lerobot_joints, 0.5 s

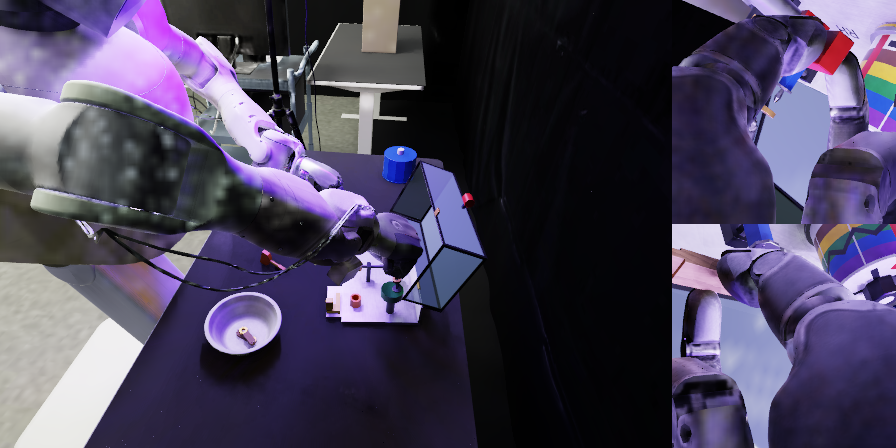R joints 103 -14 -46 75 -56 -20 -18, 553 11 107, 10 29 -95, -99 -3 -11, 8, tips -44 -83 191, -42 -101 195, -27 -77 97, -7 -80 92, 12 -87 82. L joints 19 -58 40 107 -100 -22 -22, 412 160 68, 28 -61 -74, 91 42 0, 6, tips -42 84 185, -41 103 190, -27 81 97, -7 82 90, 12 88 79. Camera 516 -567 653, -10 77 -63, 99 13 0
{"right_j1.pos": 103.3, "right_j2.pos": -14.2, "right_j3.pos": -45.5, "right_j4.pos": 74.9, "right_j5.pos": -56.0, "right_j6.pos": -19.6, "right_j7.pos": -17.5, "right_grip.pos": 9, "right_thumb_x.pos": -43.7, "right_thumb_y.pos": -83.1, "right_thumb_z.pos": 190.8, "right_index_x.pos": -41.6, "right_index_y.pos": -101.5, "right_index_z.pos": 194.9, "right_middle_x.pos": -27.5, "right_middle_y.pos": -77.4, "right_middle_z.pos": 97.4, "right_ring_x.pos": -7.3, "right_ring_y.pos": -79.9, "right_ring_z.pos": 92.3, "right_little_x.pos": 11.9, "right_little_y.pos": -86.8, "right_little_z.pos": 81.9, "left_j1.pos": 18.5, "left_j2.pos": -57.6, "left_j3.pos": 39.5, "left_j4.pos": 106.8, "left_j5.pos": -100.4, "left_j6.pos": -21.6, "left_j7.pos": -21.9, "left_grip.pos": 6, "left_thumb_x.pos": -42.1, "left_thumb_y.pos": 83.7, "left_thumb_z.pos": 184.9, "left_index_x.pos": -41.1, "left_index_y.pos": 103.3, "left_index_z.pos": 190.1, "left_middle_x.pos": -26.6, "left_middle_y.pos": 80.9, "left_middle_z.pos": 96.5, "left_ring_x.pos": -7.1, "left_ring_y.pos": 82.1, "left_ring_z.pos": 89.6, "left_little_x.pos": 12.1, "left_little_y.pos": 88.3, "left_little_z.pos": 79.1}

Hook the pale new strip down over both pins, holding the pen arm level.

{"right_j1.pos": 100.3, "right_j2.pos": -12.9, "right_j3.pos": -45.8, "right_j4.pos": 71.6, "right_j5.pos": -56.2, "right_j6.pos": -20.6, "right_j7.pos": -16.9, "right_grip.pos": 0, "right_thumb_x.pos": -43.7, "right_thumb_y.pos": -83.1, "right_thumb_z.pos": 190.8, "right_index_x.pos": -41.6, "right_index_y.pos": -101.4, "right_index_z.pos": 194.9, "right_middle_x.pos": -27.5, "right_middle_y.pos": -77.4, "right_middle_z.pos": 97.4, "right_ring_x.pos": -7.3, "right_ring_y.pos": -79.9, "right_ring_z.pos": 92.3, "right_little_x.pos": 11.9, "right_little_y.pos": -86.8, "right_little_z.pos": 81.9, "left_j1.pos": 18.4, "left_j2.pos": -57.4, "left_j3.pos": 39.4, "left_j4.pos": 106.4, "left_j5.pos": -100.6, "left_j6.pos": -21.9, "left_j7.pos": -21.7, "left_grip.pos": 0, "left_thumb_x.pos": -41.6, "left_thumb_y.pos": 84.0, "left_thumb_z.pos": 184.8, "left_index_x.pos": -41.3, "left_index_y.pos": 103.7, "left_index_z.pos": 190.3, "left_middle_x.pos": -26.6, "left_middle_y.pos": 80.9, "left_middle_z.pos": 96.5, "left_ring_x.pos": -7.1, "left_ring_y.pos": 82.1, "left_ring_z.pos": 89.6, "left_little_x.pos": 12.1, "left_little_y.pos": 88.3, "left_little_z.pos": 79.1}
